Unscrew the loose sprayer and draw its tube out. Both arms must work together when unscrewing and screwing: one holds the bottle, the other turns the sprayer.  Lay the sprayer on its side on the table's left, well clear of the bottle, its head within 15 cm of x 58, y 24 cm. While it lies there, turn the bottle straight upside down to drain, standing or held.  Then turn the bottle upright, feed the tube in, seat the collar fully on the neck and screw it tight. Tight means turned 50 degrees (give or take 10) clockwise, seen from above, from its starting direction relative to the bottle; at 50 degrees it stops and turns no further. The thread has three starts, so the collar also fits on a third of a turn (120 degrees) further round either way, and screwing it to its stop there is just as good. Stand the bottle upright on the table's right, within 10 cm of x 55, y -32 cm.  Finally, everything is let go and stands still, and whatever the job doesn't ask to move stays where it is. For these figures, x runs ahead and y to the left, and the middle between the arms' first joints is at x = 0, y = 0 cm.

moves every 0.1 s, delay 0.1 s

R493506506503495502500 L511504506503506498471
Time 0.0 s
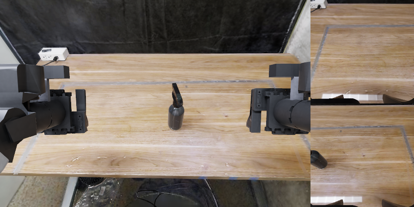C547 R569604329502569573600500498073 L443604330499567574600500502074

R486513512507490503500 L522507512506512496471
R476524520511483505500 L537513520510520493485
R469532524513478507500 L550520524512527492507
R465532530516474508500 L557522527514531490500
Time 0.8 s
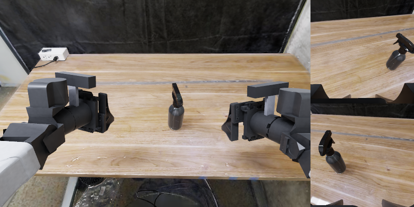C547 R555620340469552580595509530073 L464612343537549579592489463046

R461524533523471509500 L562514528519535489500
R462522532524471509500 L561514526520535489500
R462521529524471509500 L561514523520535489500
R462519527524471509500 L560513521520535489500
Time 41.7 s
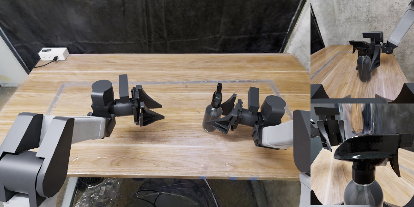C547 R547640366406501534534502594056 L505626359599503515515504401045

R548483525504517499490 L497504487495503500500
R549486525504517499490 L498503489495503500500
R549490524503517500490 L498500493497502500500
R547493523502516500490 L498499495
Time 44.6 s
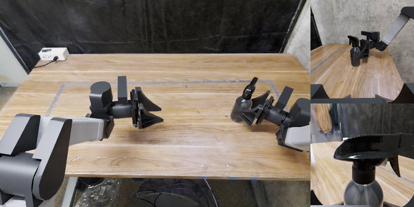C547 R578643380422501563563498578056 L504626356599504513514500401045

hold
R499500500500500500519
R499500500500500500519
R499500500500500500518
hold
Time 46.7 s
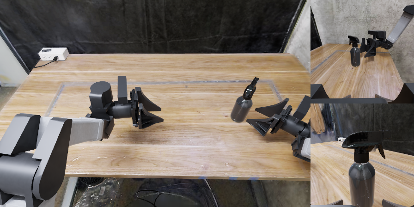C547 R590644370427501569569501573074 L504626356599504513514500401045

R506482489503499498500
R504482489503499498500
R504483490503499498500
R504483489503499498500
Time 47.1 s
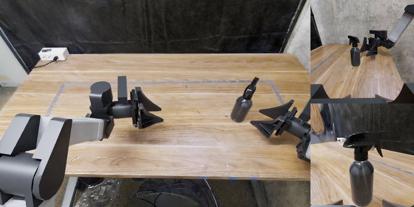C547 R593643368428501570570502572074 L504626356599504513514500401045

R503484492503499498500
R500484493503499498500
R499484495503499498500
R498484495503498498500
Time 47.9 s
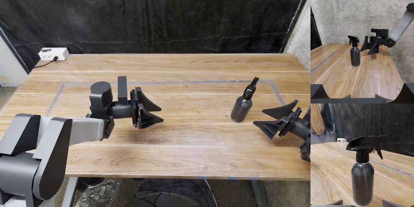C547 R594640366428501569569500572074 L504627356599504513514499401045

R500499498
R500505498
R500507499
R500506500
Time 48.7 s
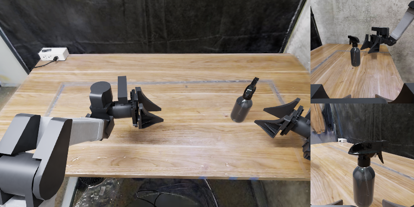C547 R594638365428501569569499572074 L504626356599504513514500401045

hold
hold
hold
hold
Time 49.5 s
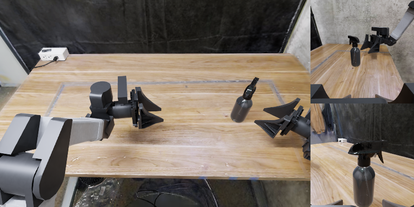C547 R594638365428501569569499572074 L504626356599504513514500401045

hold
hold
hold
hold
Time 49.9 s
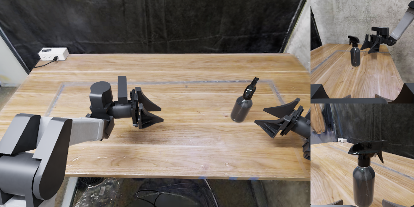C547 R594638365428501569569499572074 L504626356599504513514500401045

done
